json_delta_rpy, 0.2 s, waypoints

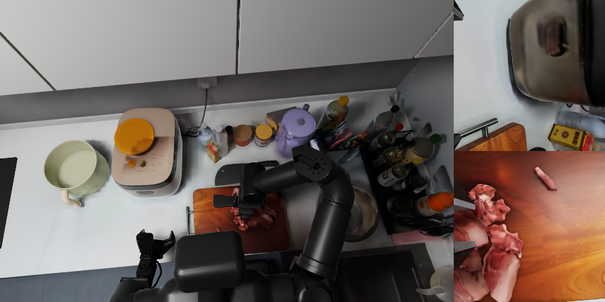R 296 -120 104, -2 6 -100, 99 -13 -3, 35. L 256 229 110, 81 -12 -57, -15 -99 -1, 107. Camera 65 -45 1342, 38 -3 -93, -10 -99 -1

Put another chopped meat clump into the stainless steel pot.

{"right": {"position": {"x": -15.5, "y": 22.0, "z": -8.0}, "rotation": {"roll": -2.0, "pitch": -0.4, "yaw": 1.0}, "grip": 0.32}}
